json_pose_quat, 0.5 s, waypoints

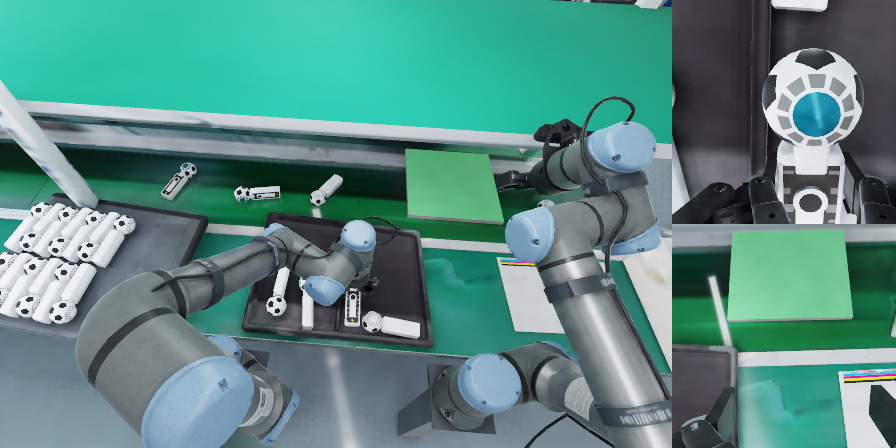R 382 -363 418, 48 1 -88, -1 -100 -1, 87. L 237 -2 86, -1 -2 -100, 1 -100 2, 43. Camera -181 36 1039, 57 2 -82, 7 -100 2
{"right": {"position": [0.382, -0.363, 0.418], "rotation": [0.005, -0.968, 0.006, -0.250], "gripper": 0.087}, "left": {"position": [0.237, -0.002, 0.086], "rotation": [0.009, 1.000, 0.007, -0.005], "gripper": 0.043}}

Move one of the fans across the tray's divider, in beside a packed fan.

{"left": {"position": [0.236, -0.002, 0.068], "rotation": [0.003, 1.000, 0.007, -0.004], "gripper": 0.002}}
